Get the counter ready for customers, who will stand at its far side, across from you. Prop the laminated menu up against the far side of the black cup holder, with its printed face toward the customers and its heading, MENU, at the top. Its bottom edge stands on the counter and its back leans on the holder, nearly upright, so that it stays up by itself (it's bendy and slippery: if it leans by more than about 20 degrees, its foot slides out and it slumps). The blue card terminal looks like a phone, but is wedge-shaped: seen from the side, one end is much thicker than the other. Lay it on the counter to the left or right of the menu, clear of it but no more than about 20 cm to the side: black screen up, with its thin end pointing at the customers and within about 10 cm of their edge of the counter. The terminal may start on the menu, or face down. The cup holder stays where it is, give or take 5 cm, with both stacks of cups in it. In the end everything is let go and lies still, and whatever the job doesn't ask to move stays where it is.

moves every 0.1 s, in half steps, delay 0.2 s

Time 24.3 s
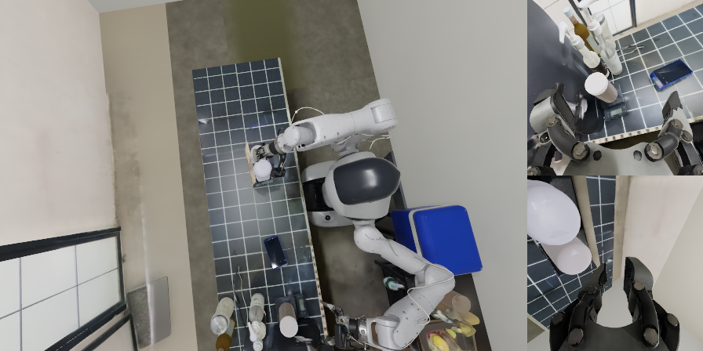C583 R491740304433573485430431482024e608692329 L553739127412547494510530595120e674733170

L454518489475508476500e437414512
L448524499475512476500e427418510
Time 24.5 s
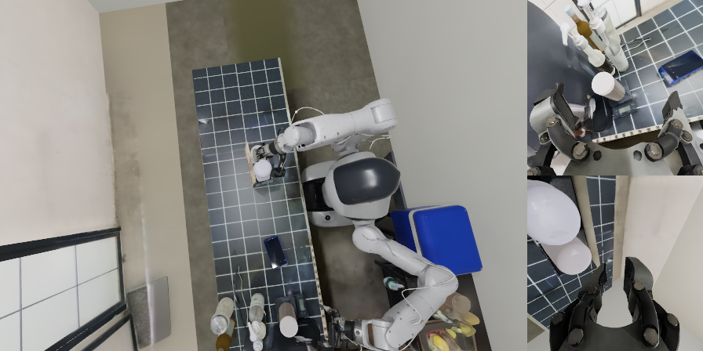C583 R491740304433573485430431482024e608692329 L549740125415552491514538591120e669724171

L443532506476518475500e418424508
L440542516480520472500e409430507
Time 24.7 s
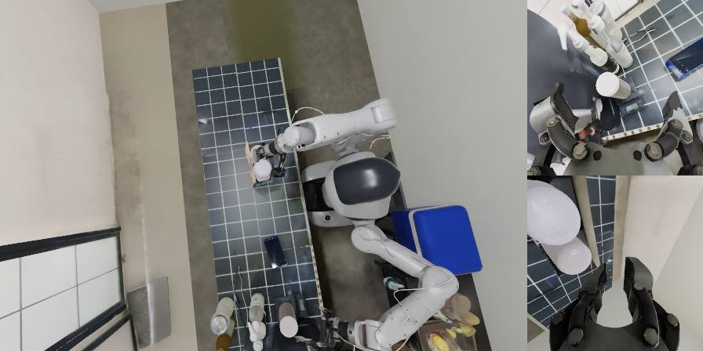C583 R491740304433573485430431482024e608692329 L544741124419557489520545587120e663715172

L438554522483522472500e402440508
L439564532485526471500e397450504
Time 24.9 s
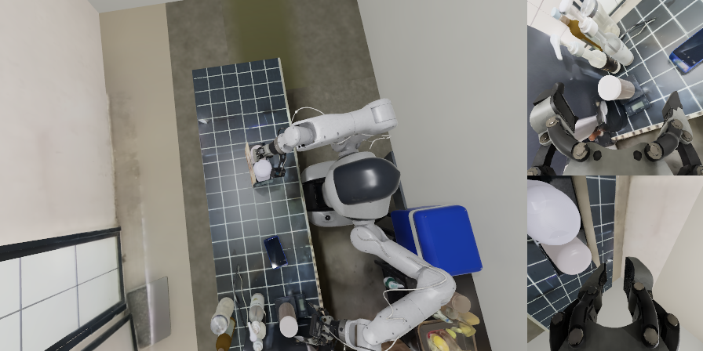C583 R491740304433573485430431482024e608692329 L538745126423563490530550581120e654708173

L440576537488528471500e392460504
L444584542491528470500e391470503
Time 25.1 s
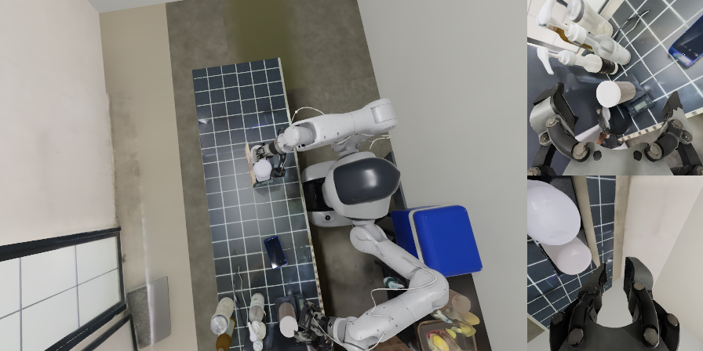C583 R491740304433573485430431482024e608692329 L531750129429570493542551575120e644702174

L452592548495528468500e391480503
L458596554498528470500e392490504
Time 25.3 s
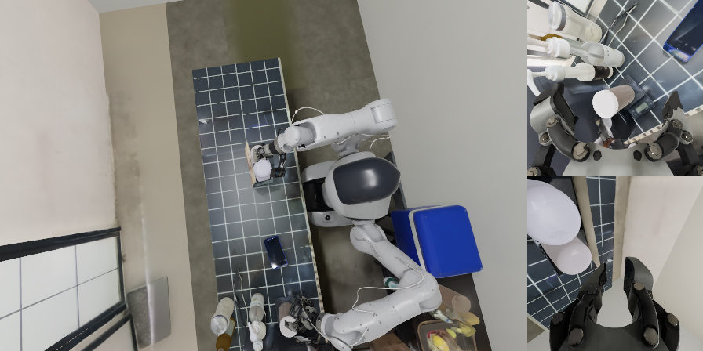C583 R491740304433573485430431482024e608692329 L525758133435576497555549568120e634698174

L466600556500528471500e396500501
L476604558503528471500e401508502
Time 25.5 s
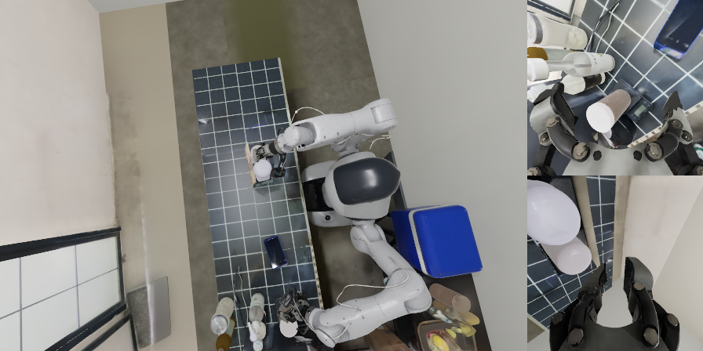C583 R491740304433573485430431482024e608692329 L520768138444583502566543561120e623697174

L483602558506526473500e405516503
L492598557506522473500e412522502
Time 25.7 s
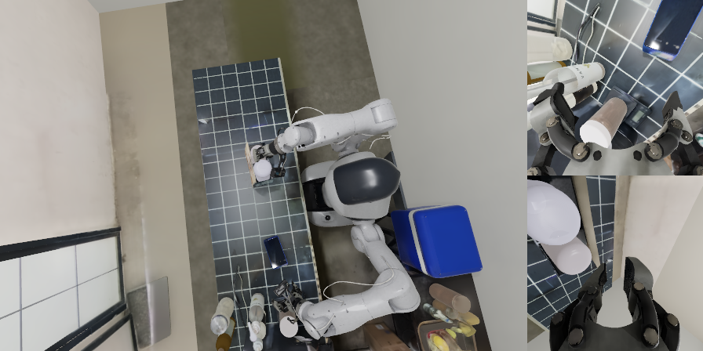C583 R491740304433573485430431482024e608692329 L517778145453588508576536554120e613697174

L498594554508520474500e421526501
L502586552508520477500e428528501
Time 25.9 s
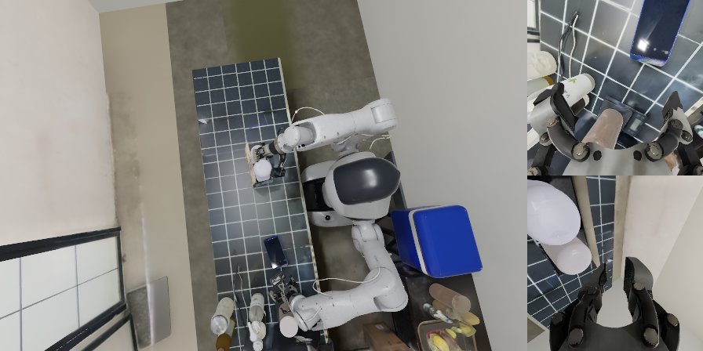C583 R491740304433573485430431482024e608692329 L515788151462592514584527547120e604699174

L508578546509518479500e437528502
L510566543508514481500e446526503
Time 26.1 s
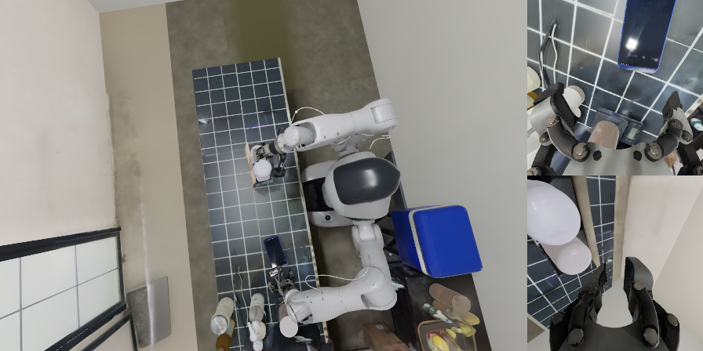C583 R491740304433573485430431482024e608692329 L515797156472594520589518542120e596701174

L511556534507510483500e456524502
L507544529506510487500e466520501
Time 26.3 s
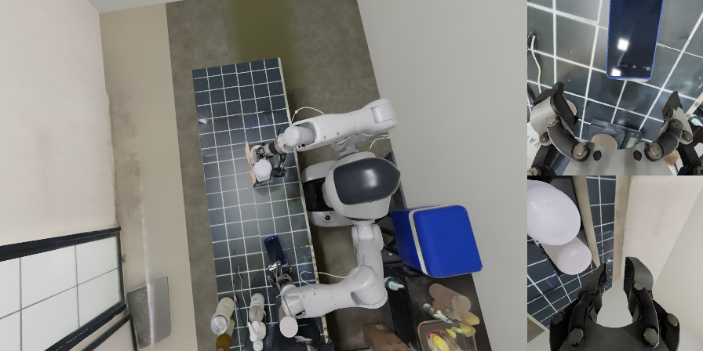C583 R491740304433573485430431482024e608692329 L516805161480595524592510537120e590704174

L507532522505508492500e476516501
L504518512502504497500e487508501
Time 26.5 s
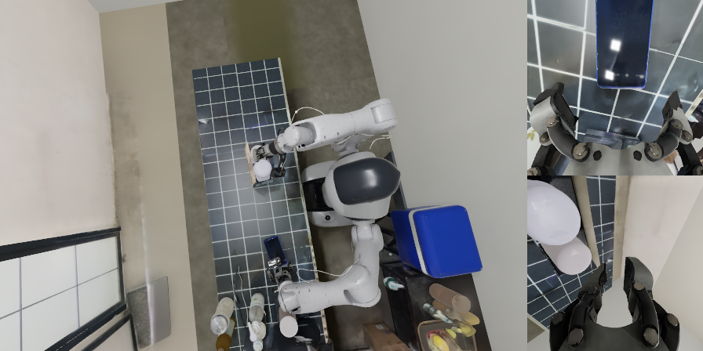C583 R491740304433573485430431482024e608692329 L517810164486595527594504534120e586706174

L502508504e494502501
hold
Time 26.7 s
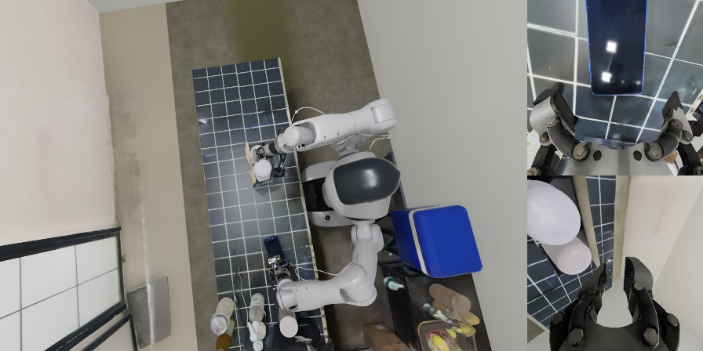C583 R491740304433573485430431482024e608692329 L518813166489595529595502532120e584708174

hold
hold
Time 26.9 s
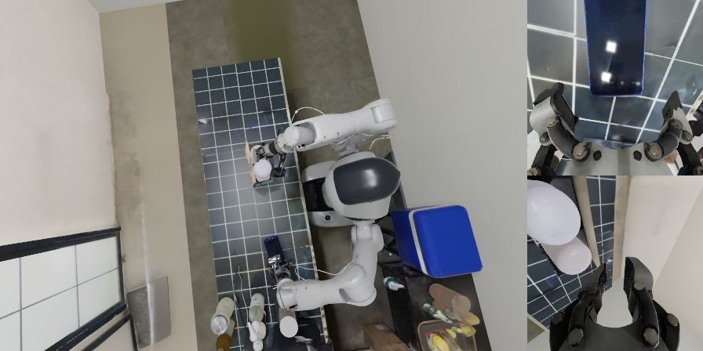C583 R491740304433573485430431482024e608692329 L518813166489595529595502531120e584708174

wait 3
L496522509
L493540517
L499534516
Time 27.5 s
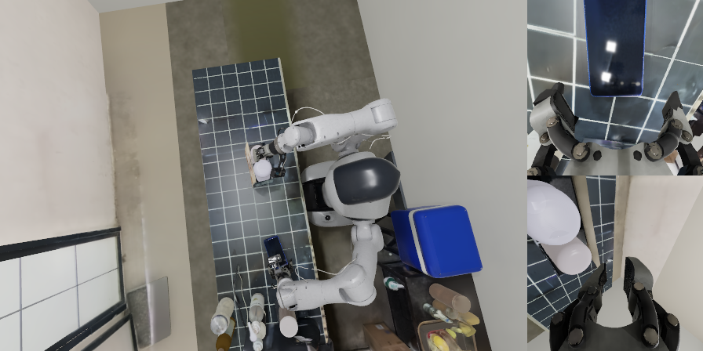C583 R491740304433573485430431482024e608692329 L518814167488595529595502531120e583708175

L498528511e472510520
L496526509e471510522
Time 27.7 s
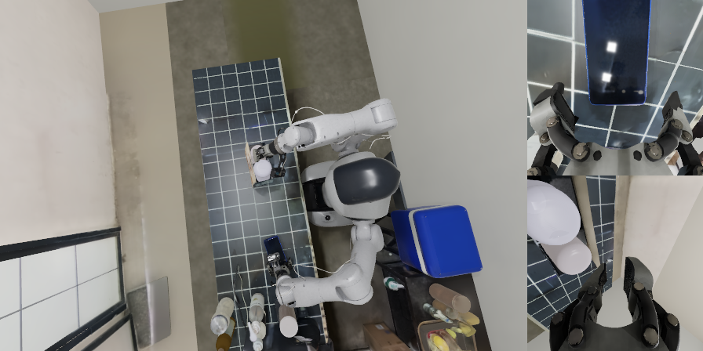C583 R491740304433573485430431482024e608692329 L517818168489595529595502531120e581709175

L502526504498500496500
L502520504
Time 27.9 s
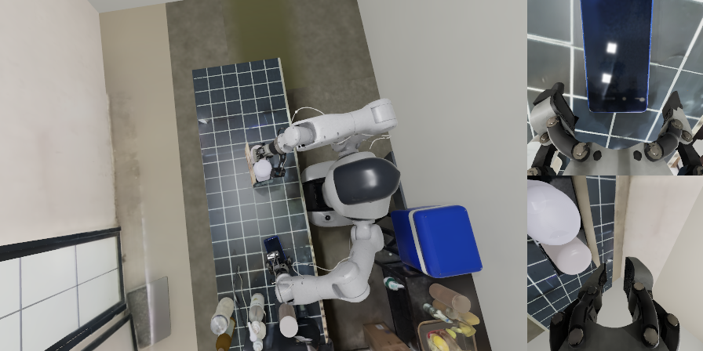C583 R491740304433573485430431482024e608692329 L516821170488595529595502531120e578710177

L498516503
L498508503
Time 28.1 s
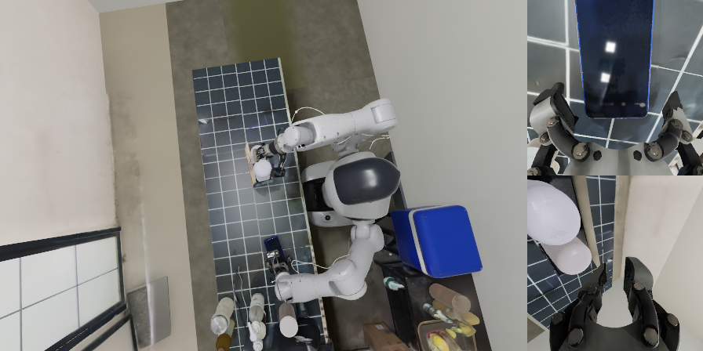C583 R491740304433573485430431482024e608692329 L517823170490595529595501531120e576711178

L499508502
L499508502e487504513
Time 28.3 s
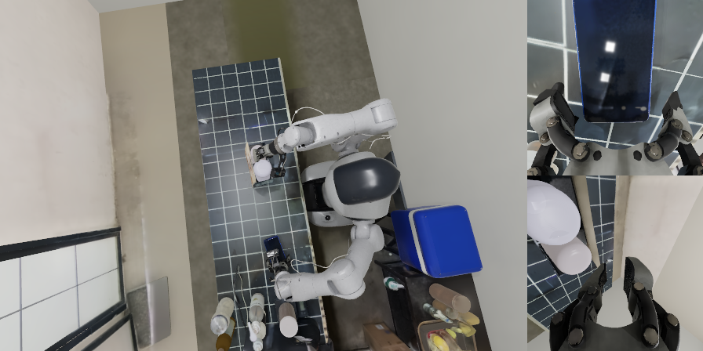C583 R491740304433573485430431482024e608692329 L517825171490595529595501531120e575712178

L498510503e485506516
L500510500
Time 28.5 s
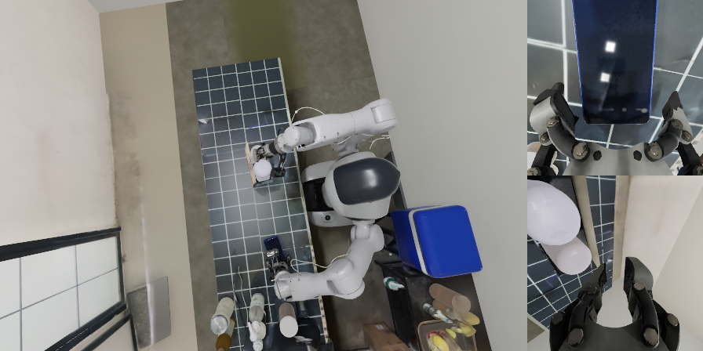C583 R491740304433573485430431482024e608692329 L516825171489595529595501531120e575712179

L500510500
L500506500
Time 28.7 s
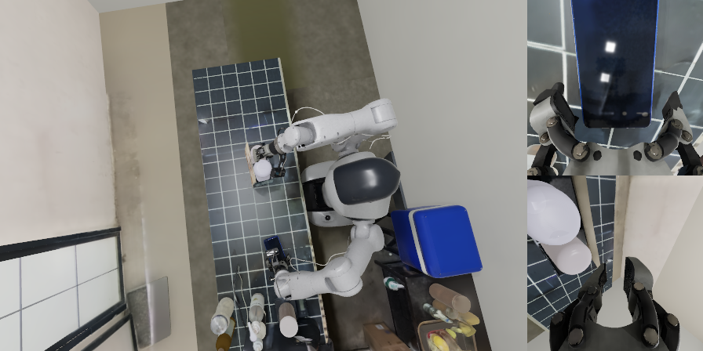C583 R491740304433573485430431482024e608692329 L516826172490595529595501531120e573712180

L500502500500500500460
L500500500500500500460
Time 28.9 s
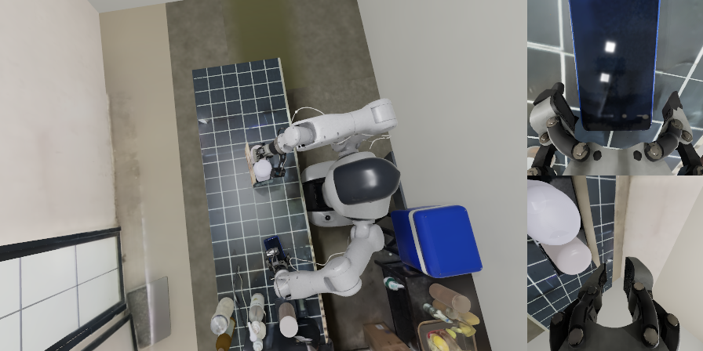C583 R491740304433573485430431482024e608692329 L516827172490595529595501531120e573713180

L500500500500500500460
L501502498501500498460
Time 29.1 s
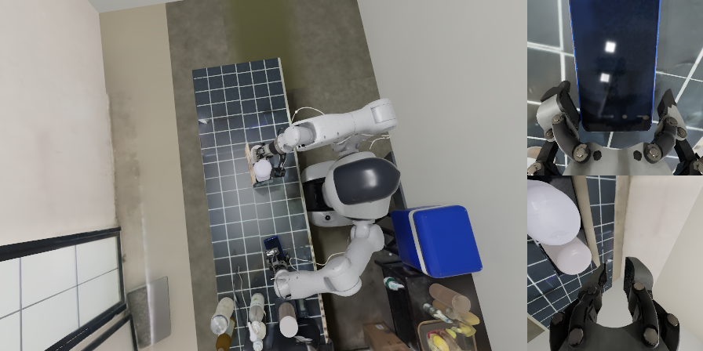C583 R491740304433573485430431482024e608692329 L516827172490595528595501531105e573713180

L501502498501500498460
L502502501500500500460
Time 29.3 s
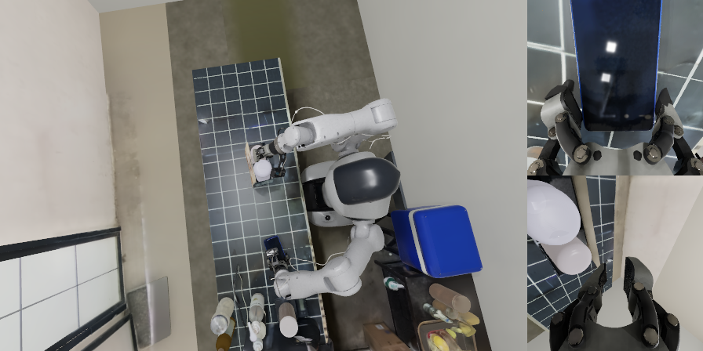C583 R491740304433573485430431482024e608692329 L516827172490595529595501531101e573713180

hold
hold
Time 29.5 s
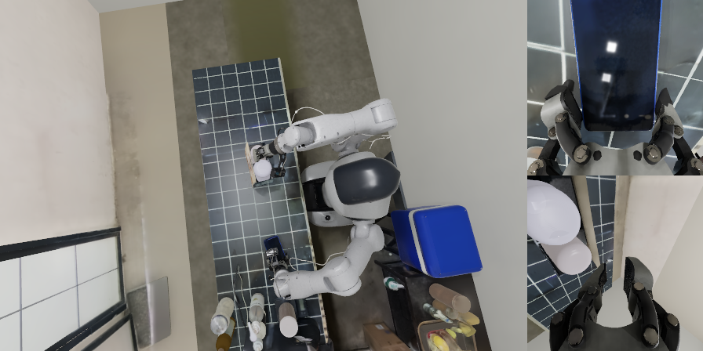C583 R491740304433573485430431482024e608692329 L516827172490595529595501531101e573713180

hold
hold
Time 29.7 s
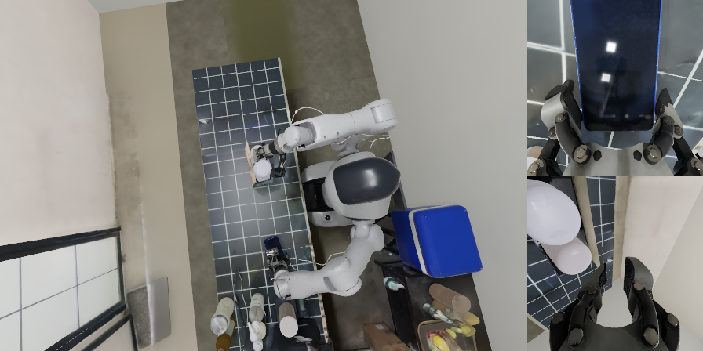C583 R491740304433573485430431482024e608692329 L516827172489595528595501531101e573713180

L501468503502496501490
L500436507501494503490
L486428517498484513490
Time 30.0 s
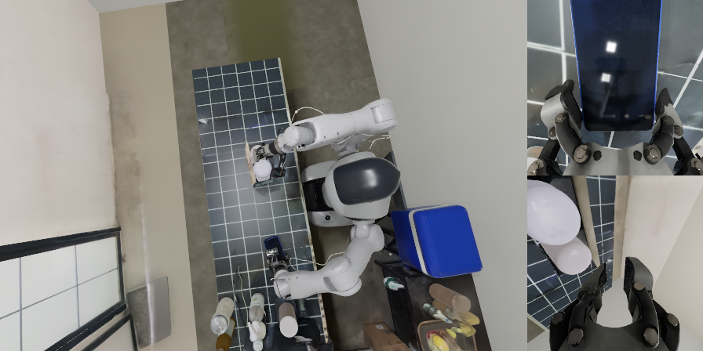C583 R491740304433573485430431482024e608692329 L517827172490595529595500532101e573712181

L483442530499474521490
L489470536499472521490
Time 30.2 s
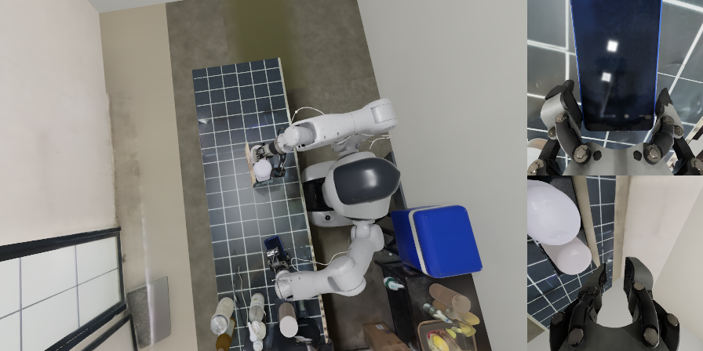C583 R491740304433573485430431482024e608692329 L516820173487595528594503535101e576708183

L489492536497472522490
L482502543501470517490
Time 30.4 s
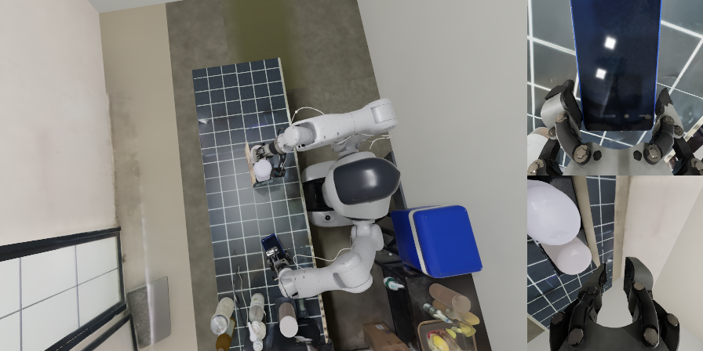C583 R491740304433573485430431482024e608692329 L514816177476594526589510545101e580704188

L473502549504468512490
L456496553505472508490
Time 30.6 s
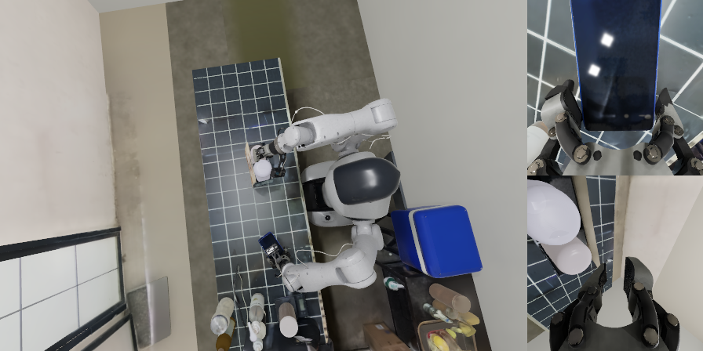C583 R491740304433573485430431482024e608692329 L512816180466592522582517555101e581701192

L452492552505474503490
L454490541503480502490
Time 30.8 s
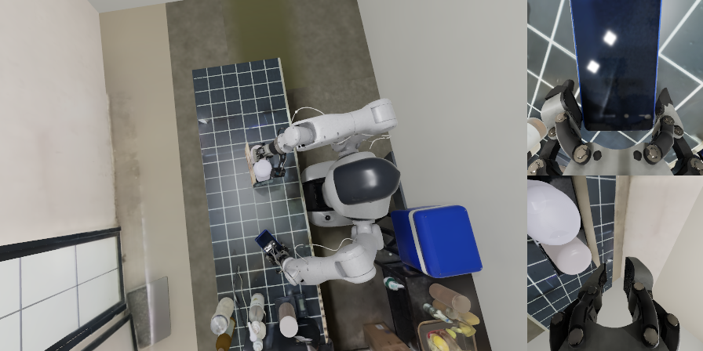C583 R491740304433573485430431482024e608692329 L509816185461590519574519565101e581700197

L450488539504484498490
L442486541506482494490
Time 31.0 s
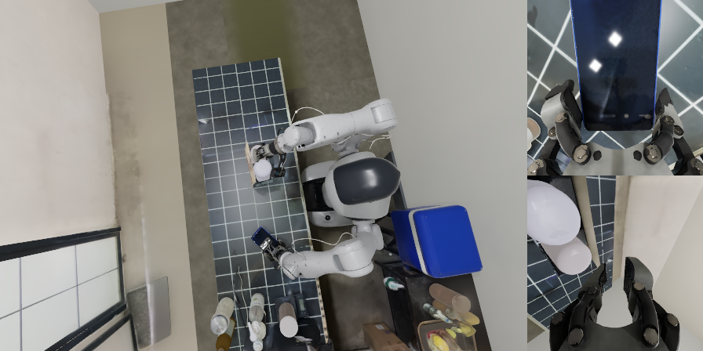C583 R491740304433573485430431482024e608692329 L505816190459589517567518572101e579701201

L436484547508482495490
L437484545509482494490
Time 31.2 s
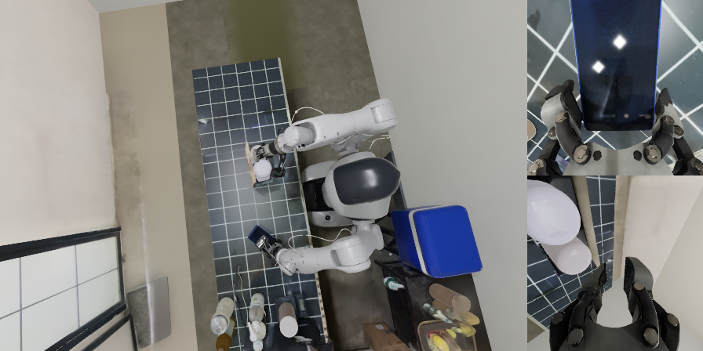C583 R491740304433573485430431482024e608692329 L500815193460590515562515577101e577702204

L437484545510484492490
L434484546509484494490
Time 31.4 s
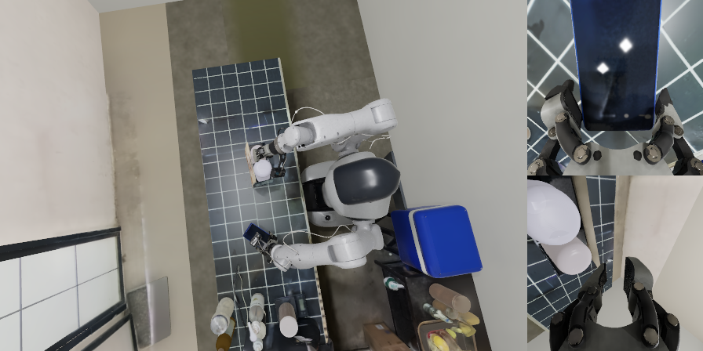C583 R491740304433573485430431482024e608692329 L494814198461591515556511582101e575703207

L433486547506482494490
L437488549506480494490
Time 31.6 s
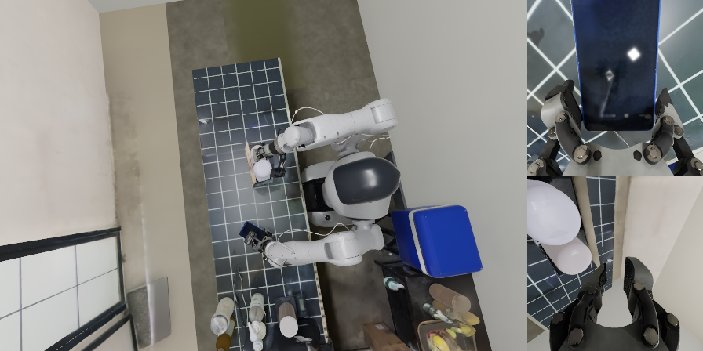C583 R491740304433573485430431482024e608692329 L488813202464592515551506586101e572706208

L438490550508480495490
L440494552506480494490
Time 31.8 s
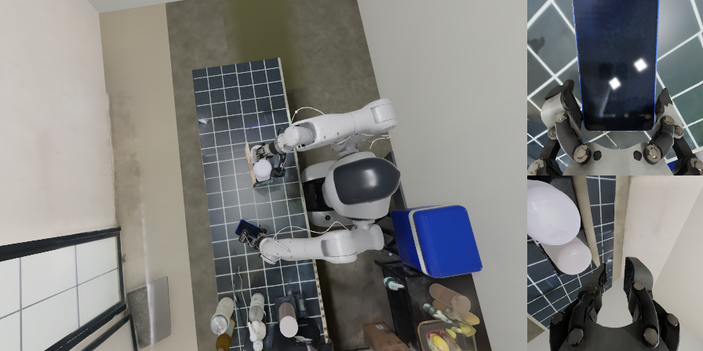C583 R491740304433573485430431482024e608692329 L482812206466593514544502590101e569708209

L441496554503478495490
L448498554504480498490
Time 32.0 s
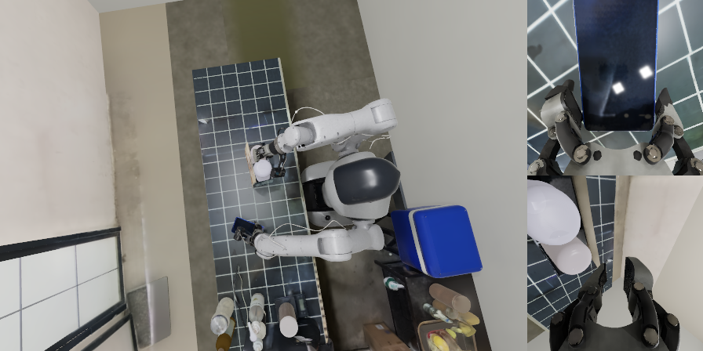C583 R491740304433573485430431482024e608692329 L477812211467593514536499593101e566712210

L452504555503480499490
L454508556498476499490
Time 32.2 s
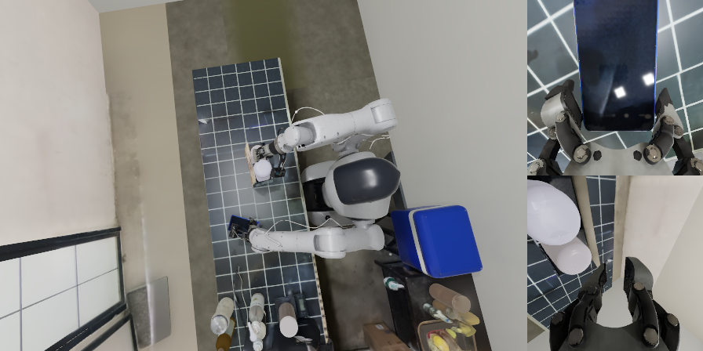C583 R491740304433573485430431482024e608692329 L472813216468594512528498596101e563715212

L462506551498480499490
L462510554500480500490
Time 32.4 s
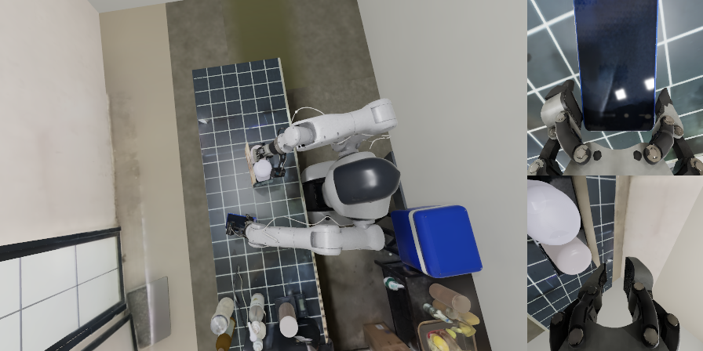C583 R491740304433573485430431482024e608692329 L467814220469595508518497598101e560719214

L460516550497476501490e473554516
L466516552497482501490e475552512
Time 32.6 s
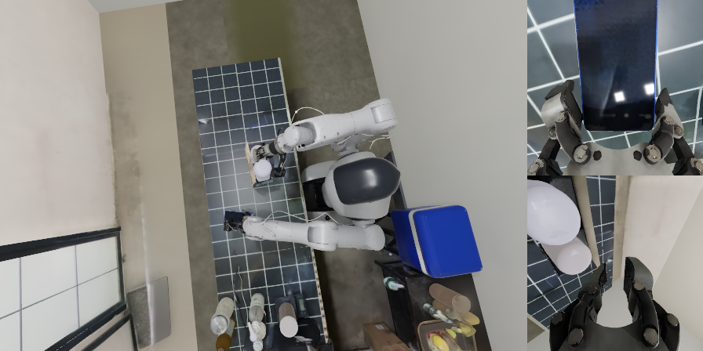C583 R491740304433573485430431482024e608692329 L464815225469595505510498599101e558724217

L472518544502486501490
L475518531501488503490
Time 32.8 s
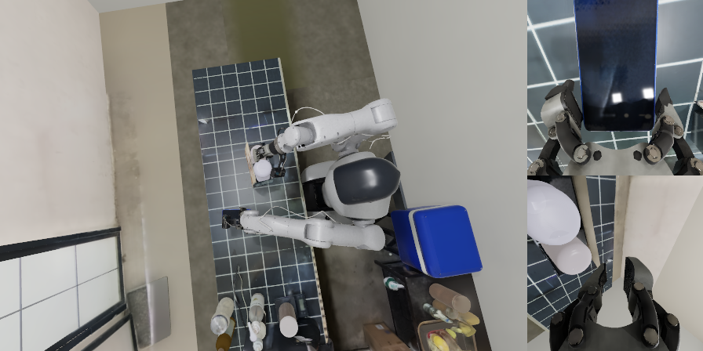C583 R491740304433573485430431482024e608692329 L461817230470595500501500600101e555729219

L482516524499490502490
L485512519499492502490
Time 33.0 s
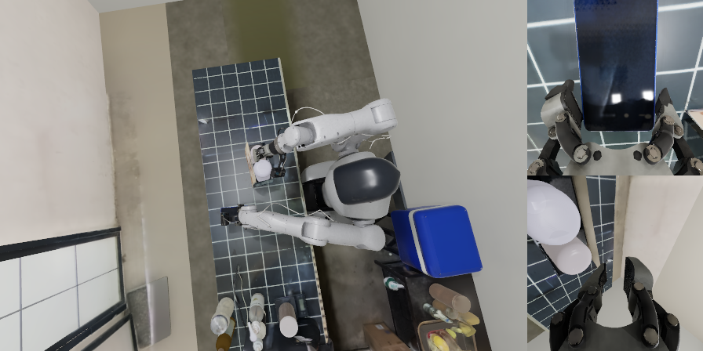C583 R491740304433573485430431482024e608692329 L459820234470595499496500600101e553734220

L484508513499494502490
L488502507e493524493
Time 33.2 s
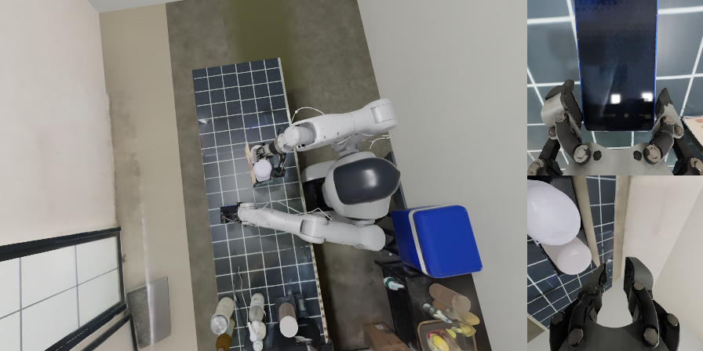C583 R491740304433573485430431482024e608692329 L458822236470595498492500600101e552738222

L489502502e493514488
L491502503
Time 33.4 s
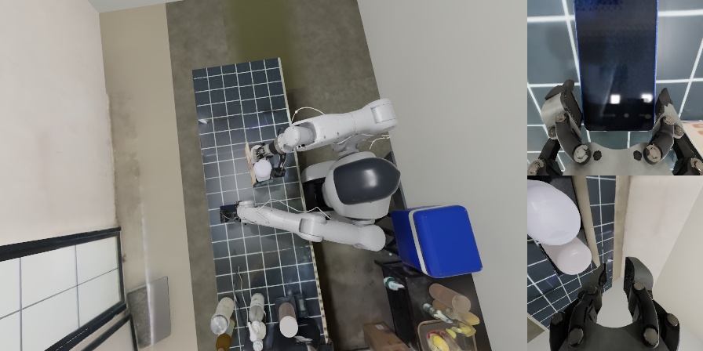C583 R491740304433573485430431482024e608692329 L457823237471596496490501600101e552741223

L491502496
L492504497501496503490
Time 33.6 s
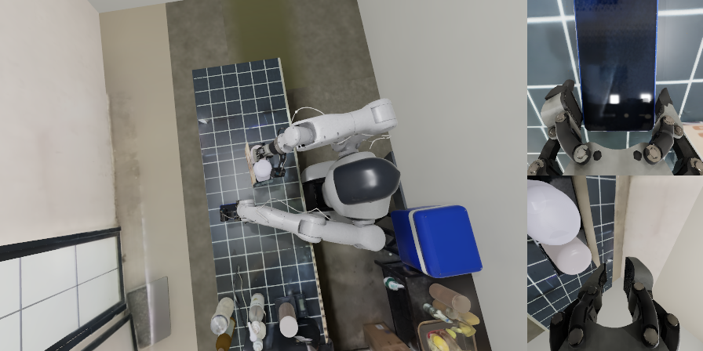C583 R491740304433573485430431482024e608692329 L457824238471595496491501600101e551743222

L492504497
L493504500
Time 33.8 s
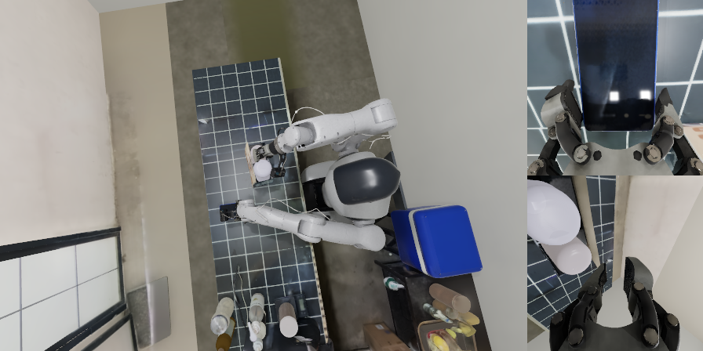C583 R491740304433573485430431482024e608692329 L456825238470595496490501599101e551743222

L493502500
L494498501
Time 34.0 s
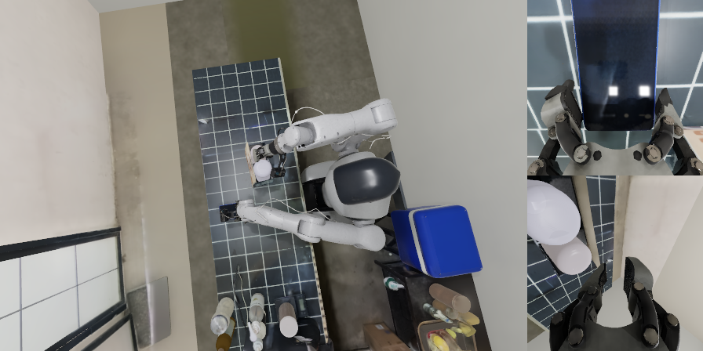C583 R491740304433573485430431482024e608692329 L456826238470595496489501599101e551744222

L496494499e498506492
L496494499e498504492
